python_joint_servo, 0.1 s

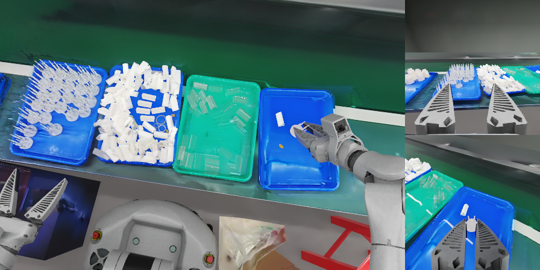R joints 1 -69 -57 -70 43 -34 46, 638 -432 63, 47 33 -82, 58 -82 0, 27. L joints 127 -3 -8 -163 -6 18 -5, 341 257 172, 93 -1 -37, 0 -100 1, 119. Camera 354 -165 947, 23 4 -97, 19 -98 1
right.servo_j([0.017, -1.199, -0.999, -1.219, 0.743, -0.587, 0.806])
right.gripper.move(0.027)
left.servo_j([2.219, -0.054, -0.145, -2.846, -0.106, 0.313, -0.096])
left.gripper.move(0.119)

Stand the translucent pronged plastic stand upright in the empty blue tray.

right.servo_j([0.015, -1.198, -1.000, -1.220, 0.740, -0.588, 0.804])
right.gripper.move(0.021)
